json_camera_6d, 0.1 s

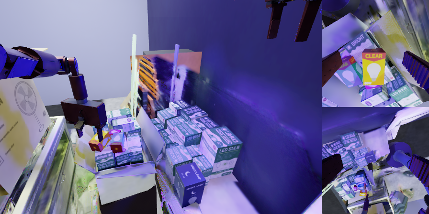R 300 -176 368, 8 89 46, -3 46 -89, 92. L -299 123 649, -1 90 44, -96 -13 24, 92. Base. Camera 781, 0 -86 -51
{"right": {"position": [0.300, -0.176, 0.368], "rotation": [0.997, -0.057, -0.060, -0.027, 0.459, -0.888], "gripper": 0.092}, "left": {"position": [-0.299, 0.123, 0.649], "rotation": [-0.270, 0.425, -0.864, -0.963, -0.131, 0.237], "gripper": 0.092}, "base": [0.000, 0.000, 0.000]}

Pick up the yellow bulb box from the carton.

{"right": {"position": [0.300, -0.176, 0.368], "rotation": [0.997, -0.057, -0.061, -0.028, 0.460, -0.888], "gripper": 0.092}, "left": {"position": [-0.296, 0.128, 0.655], "rotation": [-0.275, 0.420, -0.865, -0.961, -0.135, 0.240], "gripper": 0.087}, "base": [0.000, 0.000, 0.001]}
